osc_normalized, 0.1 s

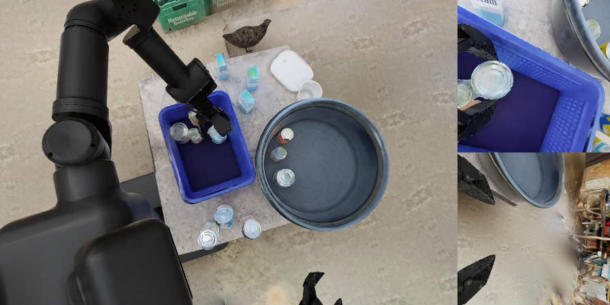R 482 -348 205, 78 19 -59, 25 -97 1, 95. L 267 292 76, 13 -31 -94, -91 -40 0, 72. Camera 239 81 1113, 4 11 -99, 95 -30 1

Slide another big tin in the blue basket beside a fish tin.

[0.000, 0.000, 0.000, 0.000, 0.000, 0.000, -1.00, 0.005, 0.009, -0.004, 0.000, -0.002, 0.005, 0.36]
